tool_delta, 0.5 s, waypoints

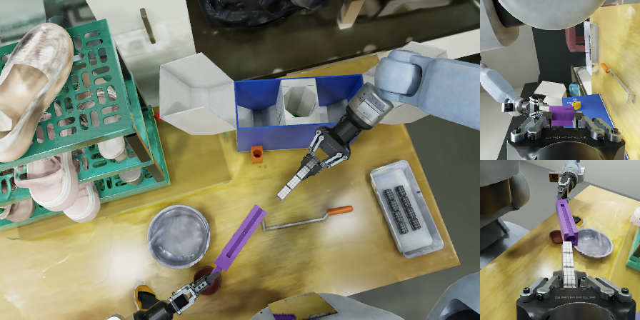R 141 926 230, -58 63 -52, -72 -11 68, 18. L -56 977 10, 82 0 58, -7 99 11, 30. Camera 1178, 0 96 27, 100 0 0

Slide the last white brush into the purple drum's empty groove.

R508524519509503490482 L500500500500500500470
